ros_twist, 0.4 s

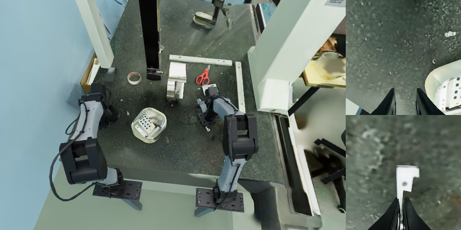R 368 -158 37, 12 6 -99, 44 -90 0, 7. L 267 304 130, 19 5 -98, 72 -68 10, 24. Camera -147 -13 932, 52 3 -85, 10 -99 2

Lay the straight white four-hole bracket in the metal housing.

right_twist: {linear: {x: -0.030, y: 0.105, z: 0.059}, angular: {x: 0.00, y: -0.01, z: 0.32}}
right_gripper: {position: 0.000}
left_twist: {linear: {x: 0.000, y: 0.000, z: 0.000}, angular: {x: 0.00, y: 0.00, z: 0.00}}
left_gripper: {position: 0.024}
